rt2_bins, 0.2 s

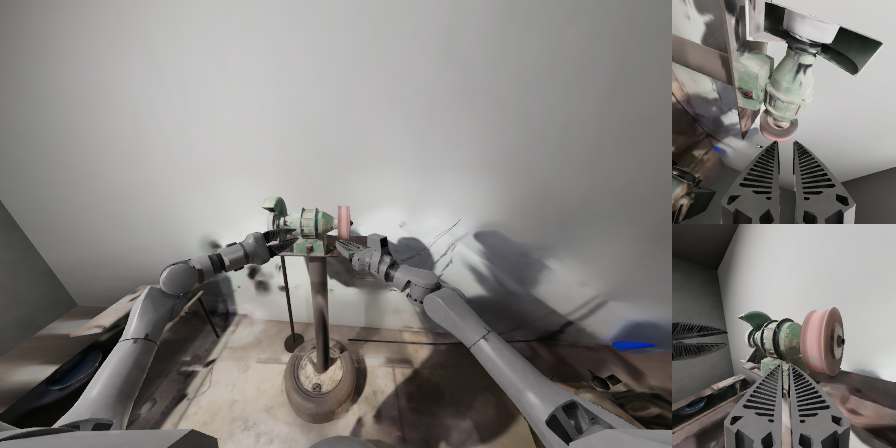R 547 12 110, 76 65 -4, 64 -76 -9, 10. L 511 182 167, 72 -69 -3, 26 23 94, 25. Base. Camera -111 23 490, 91 1 -41, 0 -100 0

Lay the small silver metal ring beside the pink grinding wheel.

0 134 111 117 115 142 123 239 128 128 128 128 128 128 200 128 128 128
